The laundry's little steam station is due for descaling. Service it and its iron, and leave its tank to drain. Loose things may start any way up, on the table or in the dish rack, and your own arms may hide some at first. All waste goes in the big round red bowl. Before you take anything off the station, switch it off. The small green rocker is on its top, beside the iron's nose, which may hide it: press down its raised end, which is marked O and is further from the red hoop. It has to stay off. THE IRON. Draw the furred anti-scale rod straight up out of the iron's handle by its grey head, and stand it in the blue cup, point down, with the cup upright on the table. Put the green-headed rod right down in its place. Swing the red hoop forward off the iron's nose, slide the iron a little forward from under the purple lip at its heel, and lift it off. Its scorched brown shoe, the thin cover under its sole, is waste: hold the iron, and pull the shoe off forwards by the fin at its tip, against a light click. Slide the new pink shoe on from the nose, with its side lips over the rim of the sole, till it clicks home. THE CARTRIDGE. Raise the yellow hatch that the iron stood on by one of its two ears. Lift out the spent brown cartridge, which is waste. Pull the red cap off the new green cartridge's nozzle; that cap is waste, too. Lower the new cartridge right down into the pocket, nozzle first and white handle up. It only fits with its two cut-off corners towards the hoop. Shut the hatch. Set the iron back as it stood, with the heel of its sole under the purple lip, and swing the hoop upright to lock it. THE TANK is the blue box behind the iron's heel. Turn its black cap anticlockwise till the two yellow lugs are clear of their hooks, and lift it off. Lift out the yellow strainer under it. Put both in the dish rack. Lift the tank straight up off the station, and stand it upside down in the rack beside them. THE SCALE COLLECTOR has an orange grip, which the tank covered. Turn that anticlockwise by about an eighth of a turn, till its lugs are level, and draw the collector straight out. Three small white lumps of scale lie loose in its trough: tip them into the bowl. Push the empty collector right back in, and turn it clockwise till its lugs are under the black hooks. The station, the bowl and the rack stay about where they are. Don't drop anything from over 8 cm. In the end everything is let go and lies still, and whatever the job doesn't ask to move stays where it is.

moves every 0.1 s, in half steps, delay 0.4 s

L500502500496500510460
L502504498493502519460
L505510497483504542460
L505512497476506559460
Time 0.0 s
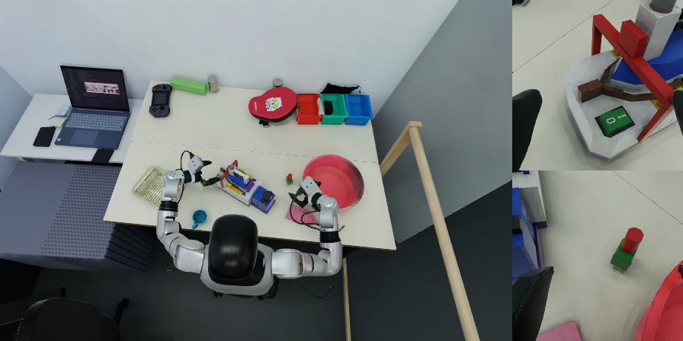C562 R547740365449553568574487566082e568727291 L467738381581539544550494413082e431727317

L503520494470506570463
L502528490466504571479
L495528491470502558500
L489528492476498545500
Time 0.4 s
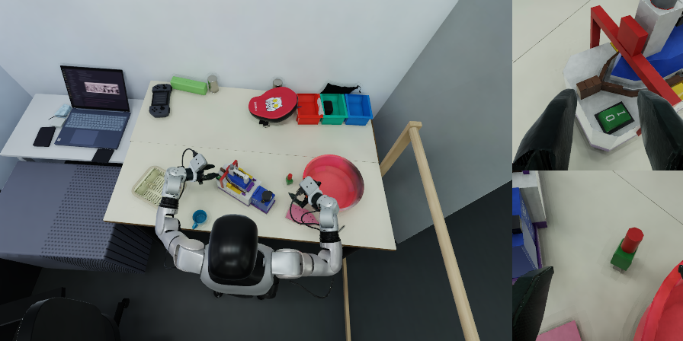C562 R547740365449553568574487566082e568727291 L468738381576552540548496413029e431724320

L491520494486498524500
L492510499494498513500
L493502503
L497496506
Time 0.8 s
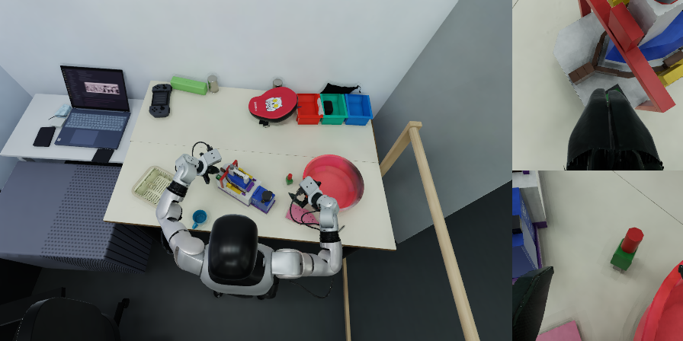C562 R547740365449553568574487566082e568727291 L470739380552581526544500410000e434713328

L497494506
L499494504
L497496504
L500496502
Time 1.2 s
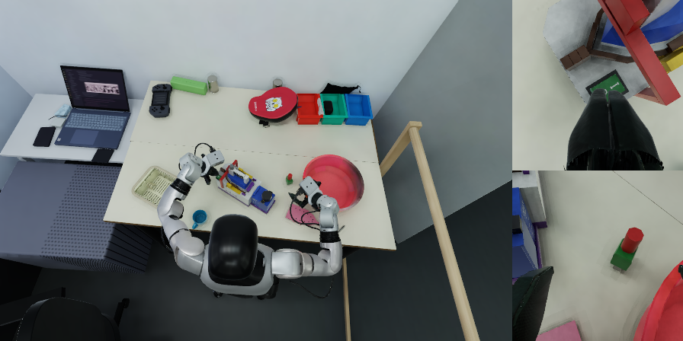C562 R547740365449553568574487566082e568727291 L469742379545587522544499410000e435711330

hold
hold
hold
L500512502
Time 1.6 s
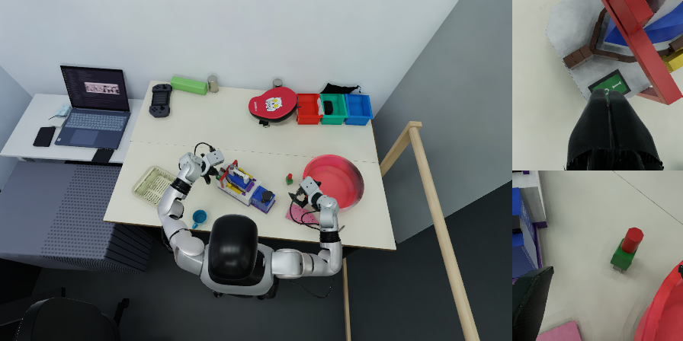C562 R547740365449553568574487566082e568727291 L469742379545587522545500411000e435711330

L500524502
L498536502500500498500
L496540501
L498534502
L500528500
L498524500
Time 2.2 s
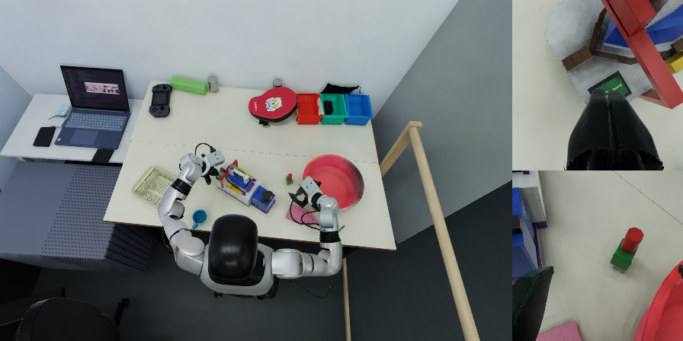C562 R547740365449553568574487566082e568727291 L469744380545586522545500410000e436712330

L498524500
L498520498
L499518496
L499518494
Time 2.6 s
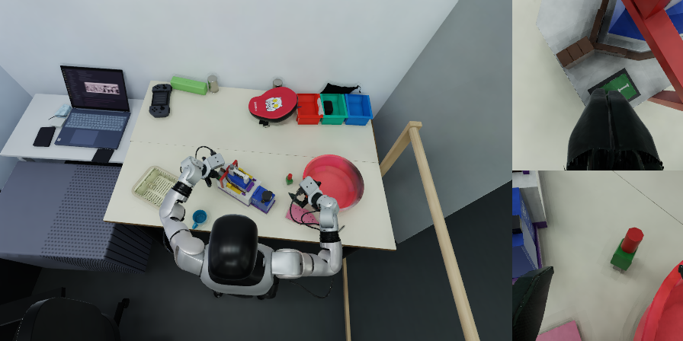C562 R547740365449553568574487566082e568727291 L469748380546586523545500411000e436715329

L499518494
L499518494
L497518491
L497516491
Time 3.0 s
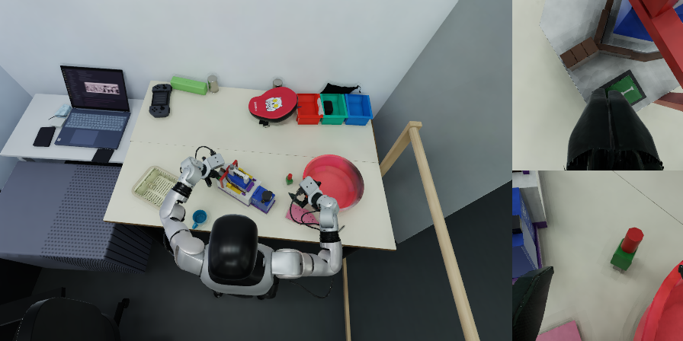C562 R547740365449553568574487566082e568727291 L469749381546585524545501411000e436715329

L497516491
L497516491
L497516491
L497516491
L497516491
L499516492
L497500491
L497482491
L500456490496502497540
L503430494501506492540
L512420492508516467530
L518418487511526445511
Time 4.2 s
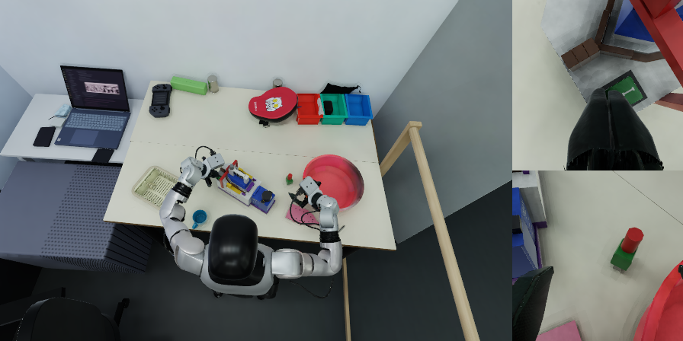C562 R547740365449553568574487566082e568727291 L469749380545586523545500411000e435714329

L524422488522528427500e464514470
L526426488528522419500e469528465
L528438488534508416500
L530444493538494415500
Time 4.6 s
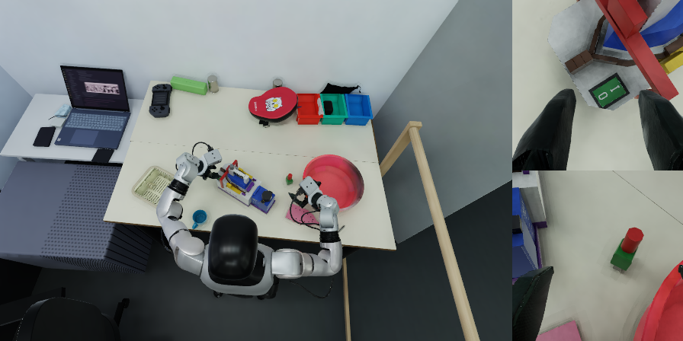C562 R547740365449553568574487566082e568727291 L469739379555581522541497409039e434712328

L527454494543484424500
L521458495544476432500
L512468498536478453500
L507478497526482466500
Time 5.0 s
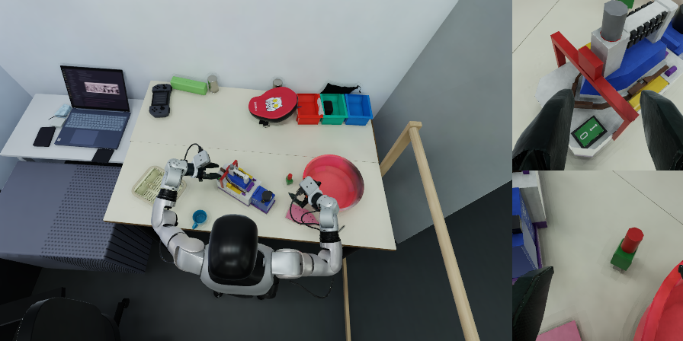C562 R547740365449553568574487566082e568727291 L473731376588539526532493405040e430721320

L504480499517490483500
L503486496510496491500
L503488496
L503494494
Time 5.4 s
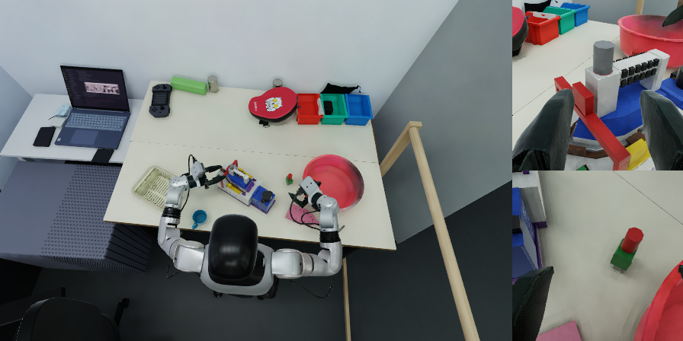C562 R547740365449553568574487566082e568727291 L476729376591507542542498409040e431733312

L503496494
L503496494
L503496496
L501498496
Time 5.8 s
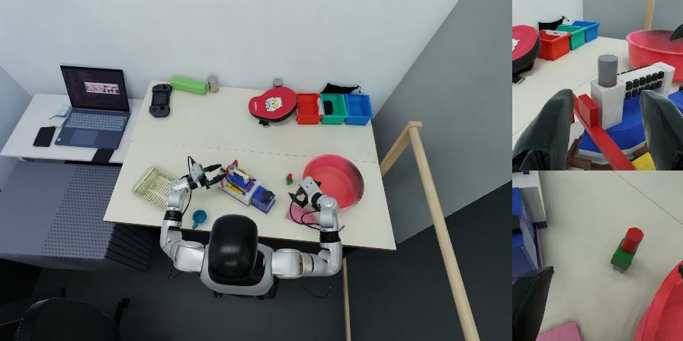C562 R547740365449553568574487566082e568727291 L476728376589500546546500411040e433735310

hold
hold
hold
hold
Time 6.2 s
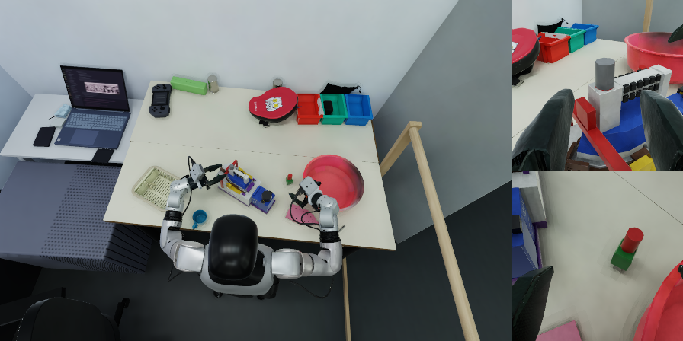C562 R547740365449553568574487566082e568727291 L476727376589499545545501411040e433735310

L511500506
L524498512
L536498518
L541504521
L539506521
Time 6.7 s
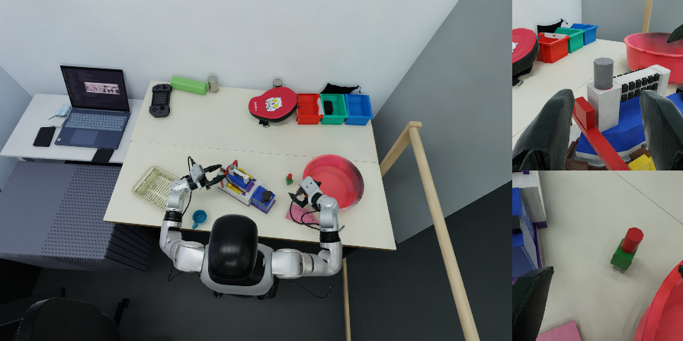C562 R547740365449553568574487566082e568727291 L476727376589499545545501411040e433735310

L537508520
L524506514497500504465
L511506508497500504465
L504504503497500504478
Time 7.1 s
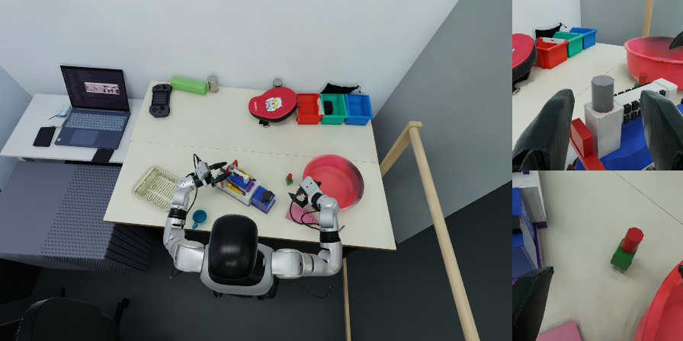C562 R547740365449553568574487566082e568727291 L482726378589498545545501411040e435735312

L502504502498500502491
L502504502498500502491
L502504502498500502491
L502504502
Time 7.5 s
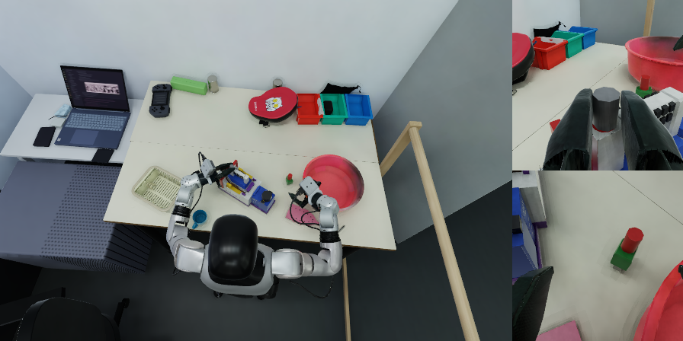C562 R547740365449553568574487566082e568727291 L486726380589499545545501411016e437735315

hold
hold
hold
hold
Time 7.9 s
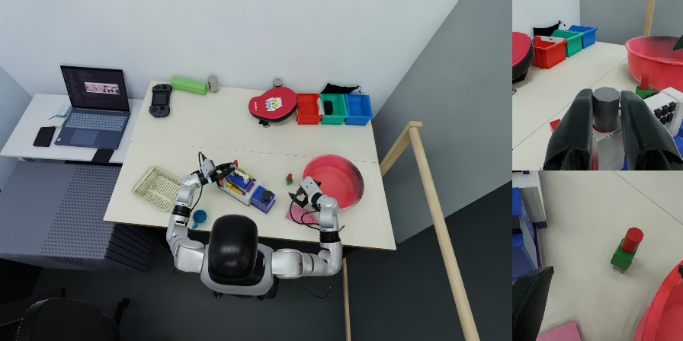C562 R547740365449553568574487566082e568727291 L486726380589499545545500411015e437735315

R508498489506498491460 L500488498
R517496481511496482460 L500474498
R535490461523490461472 L500440498
R547486449530484444491 L500410498
R555490436530472430500 L501388496505502497490
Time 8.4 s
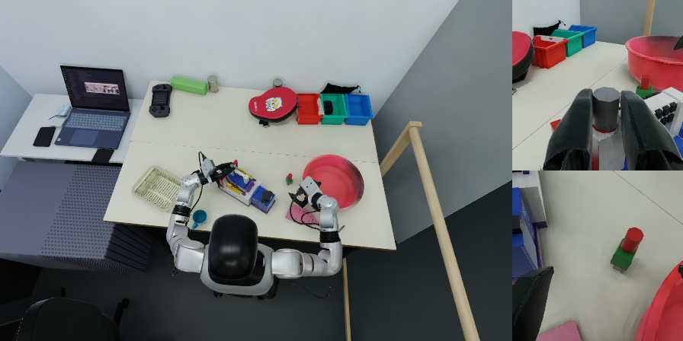C562 R548741365449553568574486566075e568726290 L486726380589500545545500411015e437735315

R557490437527464421500 L499388494
R559498437517456420500 L494424487500502500490
R559504437507452420500 L489462478497504504490
R561514437495448422500 L474516451495510517490
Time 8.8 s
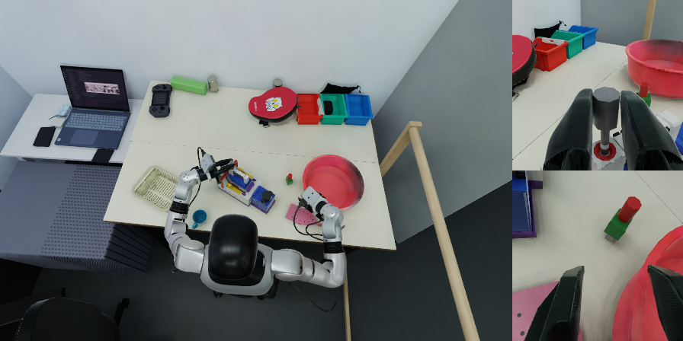C562 R554743356458558570564465568041e570724280 L486718381589502545545500411015e436731318

R561522435486448425500 L463550429493518529490
R559528435477448429500 L453580407491524539490
R560534433471450432500 L452586399491528543490
R557538435464450437500 L448586396492528545490
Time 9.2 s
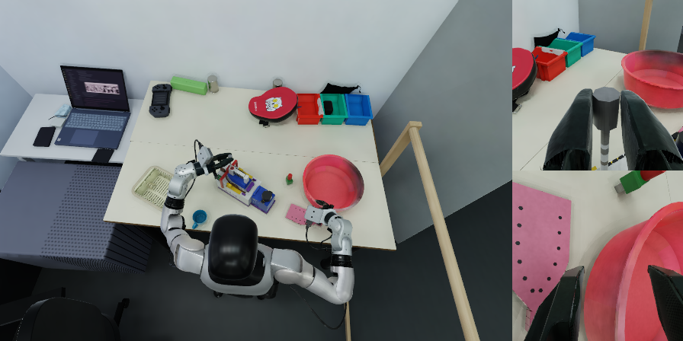C562 R564744344470570565522439576041e570718269 L485708378590506544544500410015e432726320

R557542435457450440500 L450586396492528545490
R555544438454454446500 L451582403495526542490
R551550437454458450500 L454576409495526540490
R541544448462470463500 L464554435499520530490
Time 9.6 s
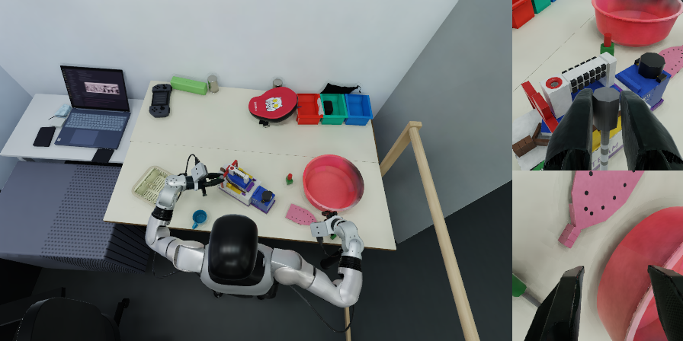C562 R575750332489589544466455583041e572711268 L475726360590535527529500404015e422724307

R531534462470478473500 L473536455502516523490
R518520477484490487500 L485514479504508513490
R511510486491496494500 L491502492503504507490
R505504493 L496496499
